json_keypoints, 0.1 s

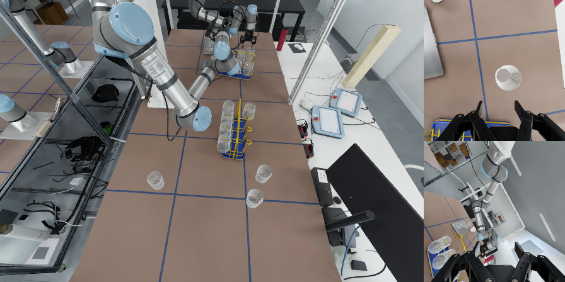R 423 68 517, 1 100 -1, 50 0 87, 88. L 664 557 137, 5 0 -100, 99 -16 4, 80. Camera 403 -1122 1004, -2 57 -82, 100 5 1
{"right": {"points": [422.2, -52.4, 518.1, 396.6, 67.5, 470.6, 450.0, 67.6, 564.2]}, "left": {"points": [658.6, 557.3, 257.0, 713.2, 549.3, 139.3, 614.9, 565.4, 134.9]}}

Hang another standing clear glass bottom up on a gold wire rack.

{"right": {"points": [422.3, -52.5, 518.1, 396.8, 67.4, 470.7, 450.1, 67.5, 564.2]}, "left": {"points": [665.4, 612.3, 239.7, 722.2, 611.8, 122.9, 623.1, 612.9, 116.9]}}
